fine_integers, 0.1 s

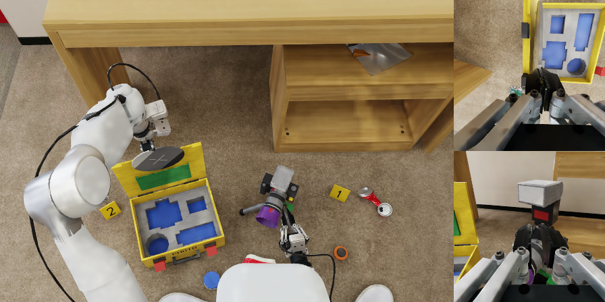R 424 -116 350, 98 17 -4, 17 -99 2, 12. L 589 296 463, 10 -3 -99, -96 -28 -9, 4. Camera -8 50 1581, 47 1 -88, 0 -100 -1
42424,-11635,35020,-21882,-2099,-20957,1243,58880,29599,46313,-24783,18656,-1521,388

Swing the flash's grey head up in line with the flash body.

42416,-11624,35020,-21876,-2092,-20964,1206,59283,29776,45719,-24781,18647,-1524,0
